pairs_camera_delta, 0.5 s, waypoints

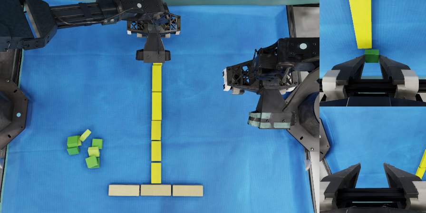R 215 -44 670, -1 23 97, -100 -1 -1, 47. L -20 -229 848, -5 3 100, -100 0 -5, 26. Camera 801, 2 -23 -97

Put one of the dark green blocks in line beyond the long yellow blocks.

R: position x=+0 y=+0 z=+0 grip=+1 | L: position x=+10 y=+3 z=+6 rotation rx=+0.4 ry=+1.1 rz=+0.5 grip=-13
